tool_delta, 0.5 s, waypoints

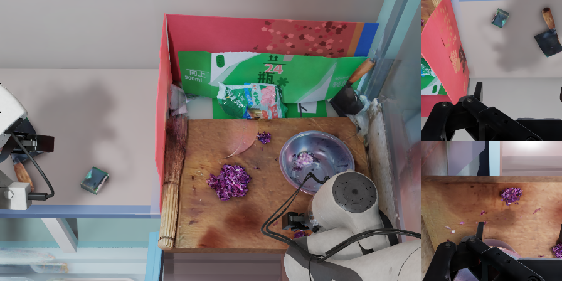R 225 1057 460, 0 97 25, -100 -1 2, 87. L -337 777 498, 5 86 50, -100 2 5, 88. Camera 1227, 0 84 55, 100 0 0

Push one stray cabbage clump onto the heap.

R497502514501501500500
